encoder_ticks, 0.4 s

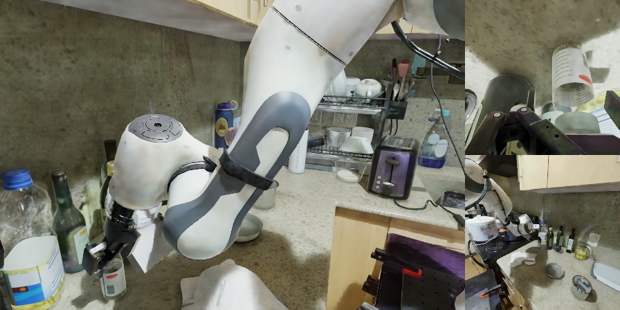R joints 50 41 -25 -109 -8 170 40, 660 298 83, 47 -4 -88, 0 100 -4, 75. Camera 214 579 471, 50 -81 -31, -85 -53 2
2615,2520,1760,806,1953,3986,2503,75

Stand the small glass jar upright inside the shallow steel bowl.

2575,2547,1797,833,1964,4007,2490,76
